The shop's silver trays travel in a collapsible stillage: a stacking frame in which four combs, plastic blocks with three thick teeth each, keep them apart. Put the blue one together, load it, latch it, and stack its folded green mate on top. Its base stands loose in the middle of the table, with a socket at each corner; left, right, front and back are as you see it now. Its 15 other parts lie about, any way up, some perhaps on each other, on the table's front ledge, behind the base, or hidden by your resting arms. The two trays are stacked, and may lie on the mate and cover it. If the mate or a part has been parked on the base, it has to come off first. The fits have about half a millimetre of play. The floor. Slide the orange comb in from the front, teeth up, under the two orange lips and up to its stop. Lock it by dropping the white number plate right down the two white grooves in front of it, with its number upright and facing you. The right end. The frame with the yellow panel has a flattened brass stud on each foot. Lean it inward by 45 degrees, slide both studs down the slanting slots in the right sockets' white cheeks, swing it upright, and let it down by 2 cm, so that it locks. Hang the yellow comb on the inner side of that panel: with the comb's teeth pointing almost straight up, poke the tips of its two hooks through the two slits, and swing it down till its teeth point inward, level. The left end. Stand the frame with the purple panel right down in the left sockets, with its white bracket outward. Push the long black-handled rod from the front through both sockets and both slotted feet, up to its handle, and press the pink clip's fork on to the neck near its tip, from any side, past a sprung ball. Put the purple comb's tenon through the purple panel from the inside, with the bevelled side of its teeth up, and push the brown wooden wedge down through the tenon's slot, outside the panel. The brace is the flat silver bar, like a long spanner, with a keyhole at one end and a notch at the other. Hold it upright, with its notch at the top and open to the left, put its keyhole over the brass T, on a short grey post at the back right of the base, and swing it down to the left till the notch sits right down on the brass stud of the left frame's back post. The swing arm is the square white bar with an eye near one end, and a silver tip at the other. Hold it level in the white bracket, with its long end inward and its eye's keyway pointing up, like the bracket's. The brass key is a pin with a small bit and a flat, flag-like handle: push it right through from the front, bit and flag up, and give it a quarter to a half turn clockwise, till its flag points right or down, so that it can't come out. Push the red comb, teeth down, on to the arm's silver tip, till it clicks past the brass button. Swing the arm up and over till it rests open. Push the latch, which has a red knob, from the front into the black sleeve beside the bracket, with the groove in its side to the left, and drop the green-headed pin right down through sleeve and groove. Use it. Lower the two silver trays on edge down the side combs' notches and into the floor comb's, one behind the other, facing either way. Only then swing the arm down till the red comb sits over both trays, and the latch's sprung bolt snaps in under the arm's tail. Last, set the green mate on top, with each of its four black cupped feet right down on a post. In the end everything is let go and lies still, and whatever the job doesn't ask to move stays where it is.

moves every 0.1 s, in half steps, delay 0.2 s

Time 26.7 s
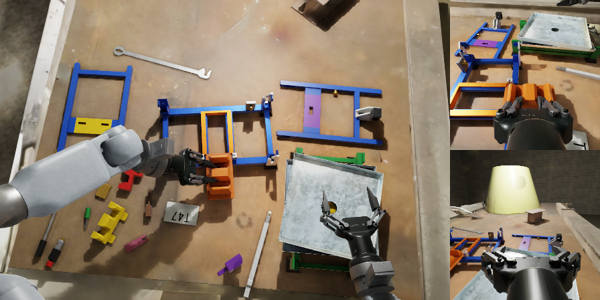C571 R572749310493525596600501507102e586726148 L497777324570571501504497400034e392670271

L496502521
L496502515
L497502508
L498502504
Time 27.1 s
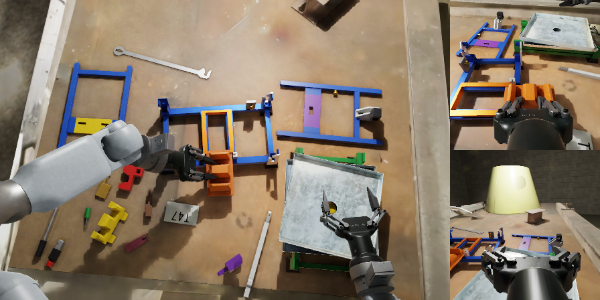C571 R572749310493525596600501507102e586726148 L497777326570571500504497400034e393670272

hold
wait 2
L497502523500500500514
L497500545500498500505
L495500561
